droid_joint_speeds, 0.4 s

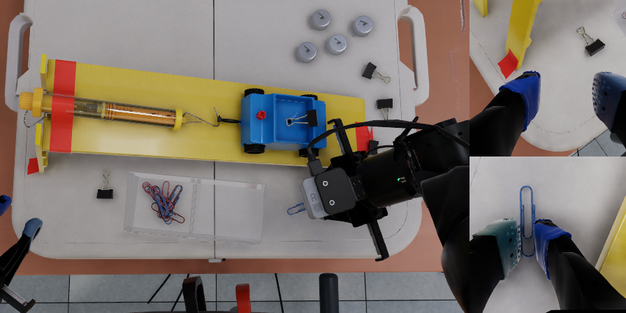R joints 44 19 -75 13 -42 37 70, 246 -120 11, -18 60 -78, 95 31 1, 9. L joints 19 -46 10 89 -27 -24 -1, 222 217 94, 61 -41 -68, -56 -83 0, 37. Camera 204 -35 638, 16 3 -99, 1 -100 -2

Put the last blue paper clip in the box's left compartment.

[-0.25, 0.48, 0.08, 0.97, 0.98, 0.35, -1.01, 0.93, 0.00, 0.00, 0.00, 0.00, 0.00, 0.00, 0.00, 0.63]
